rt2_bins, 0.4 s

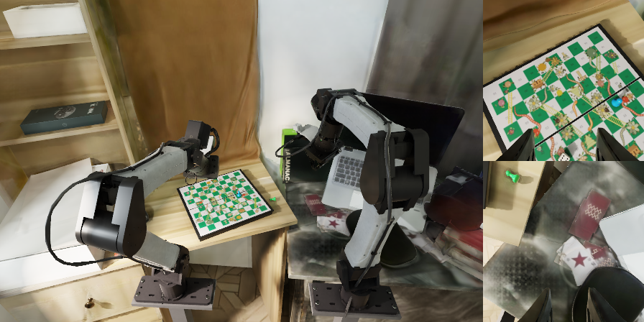R 311 -166 203, 28 6 -96, 65 -75 14, 26. L 311 178 170, 69 -4 -72, -3 -100 2, 43. Camera -407 3 714, 82 7 -57, 7 -100 -3

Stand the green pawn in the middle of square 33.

0 136 148 108 118 137 163 190 114 160 158 131 159 136 141
